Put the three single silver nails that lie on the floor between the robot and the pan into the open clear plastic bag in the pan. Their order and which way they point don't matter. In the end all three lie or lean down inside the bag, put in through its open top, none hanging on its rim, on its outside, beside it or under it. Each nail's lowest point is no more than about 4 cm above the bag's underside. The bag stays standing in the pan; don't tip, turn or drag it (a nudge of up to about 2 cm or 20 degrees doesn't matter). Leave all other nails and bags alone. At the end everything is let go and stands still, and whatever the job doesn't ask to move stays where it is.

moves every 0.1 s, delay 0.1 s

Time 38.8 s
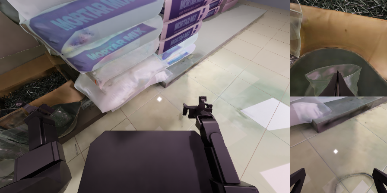C559 R572627312508552585599487498099e579601194 L338635303435563542554500584002e411598219

hold
hold
hold
hold
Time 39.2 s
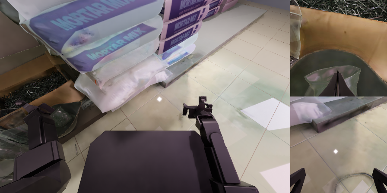C559 R572627312508552585599487498099e579601194 L338635304435563542554500584002e410597220

L489503505
L479505509
L467508513500500500499
L462512515
L475525507
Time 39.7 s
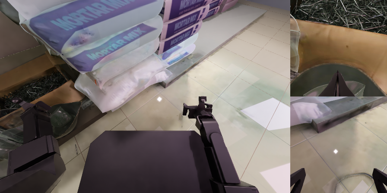C559 R572627312508552585599487498099e579601194 L328635309433560544556501583002e405594226

L490534499499499496499
L508537493499500496499
L515534487498499497499
L518525490
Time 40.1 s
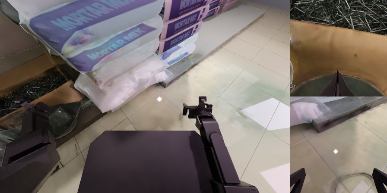C559 R572627312508552585599487498099e579601194 L322642310433560544555501583002e401591232

L521525490499500497499
L518520491
L514514494
L510508498
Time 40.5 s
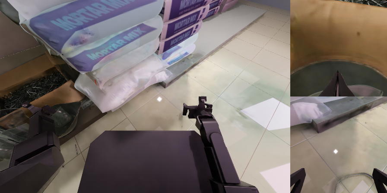C559 R572627312508552585599487498099e579601194 L326649307434562542555502583002e403593230

L508505499
L508505499
L508505499
L508506499
L508506499
L506505499
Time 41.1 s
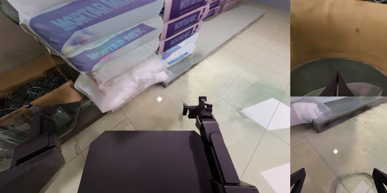C559 R572627312508552585599487498099e579601194 L328650307434562543555502583002e404594230

L503502500
hold
hold
hold
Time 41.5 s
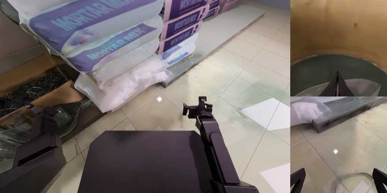C559 R572627312508552585599487498099e579601194 L329650307435562543556501583002e405594229

hold
L500501500500500500523
L500501500500500500523
L500501500500500500516
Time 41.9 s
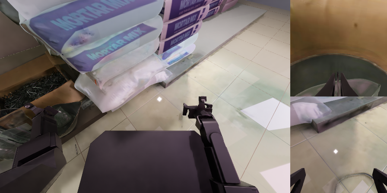C559 R572627312508552585599487498099e579601194 L329650307435562543555501583015e405594229

hold
hold
hold
hold
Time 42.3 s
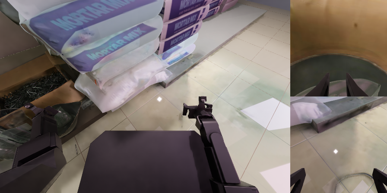C559 R572627312508552585599487498099e579601194 L329650307435562543555501583023e405594229

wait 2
L499489500
L498477500
L508469490500503500500
L519470479499505499500
L530483465497506498500
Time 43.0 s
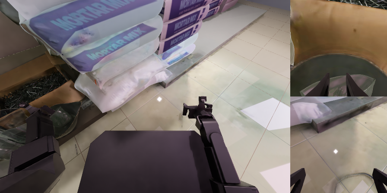C559 R572627312508552585599487498099e579601194 L331644303437566542557501582023e406595223

L537493463496506497500
L539495464496507497500
L538494464497507496500
L536493463497506497500
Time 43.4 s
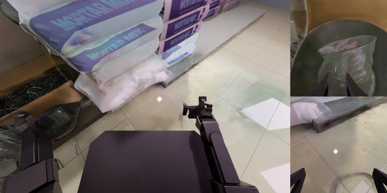C559 R572627312508552585599487498099e579601194 L345643286445573541563503578023e413596202

L536495462496506497500
L538499463496507496500
L536501462495507496500
L532510461494508494500
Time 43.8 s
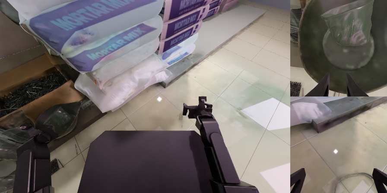C559 R572627312508552585599487498099e579601194 L360644269454579540569504572023e420592185

L529517461493509493500
L523527460491509493500
L523534463491509492500
L516544470490508492500
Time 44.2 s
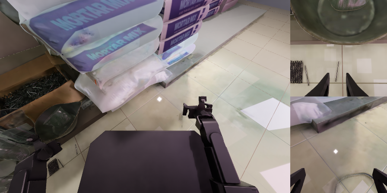C559 R572627312508552585599487498099e579601194 L370649256466586538577503563023e424586172

L512553474489508491500
L504552484490507493500
L494546493492505496500
L493535503495504497500
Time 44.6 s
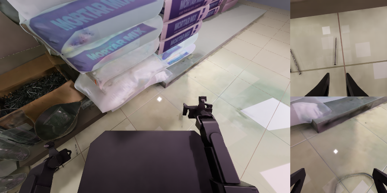C559 R572627312508552585599487498099e579601194 L377670245481594530585500553023e420584172

L495526504496504498500
L494514501497502500500
L494506499
L494501503
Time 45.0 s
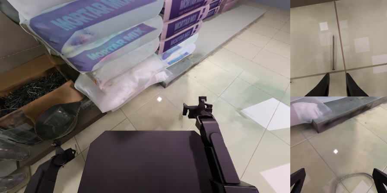C559 R572627312508552585599487498099e579601194 L378678245486595528586498551023e417587178

L494500504
L494500504
L494500504
L496499504
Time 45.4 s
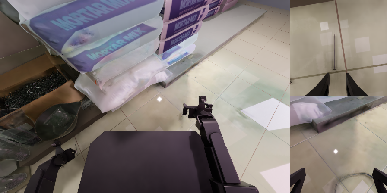C559 R572627312508552585599487498099e579601194 L377678245485595527586499551023e417587178

L498500502
hold
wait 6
L497510502
L494519505
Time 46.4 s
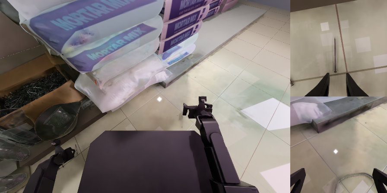C559 R572627312508552585599487498099e579601194 L376679246485595527587500550023e415587180

L491526507
L491527506
L493522502
L496515500
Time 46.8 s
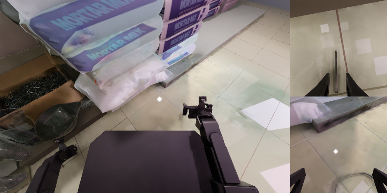C559 R572627312508552585599487498099e579601194 L373687251484595528587500550023e412590187

L498509499
L499506500
L500503500
L500502499
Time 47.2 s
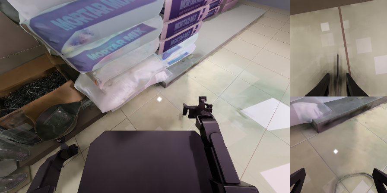C559 R572627312508552585599487498099e579601194 L372690251485595527586500550023e411591191

hold
hold
hold
hold
L500502501500501500477
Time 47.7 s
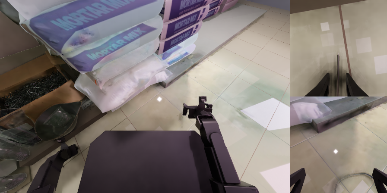C559 R572627312508552585599487498099e579601194 L372690250485595527586500550023e411591191

L500504500500501500477
L500503500500500500491
L502502500
L503502501
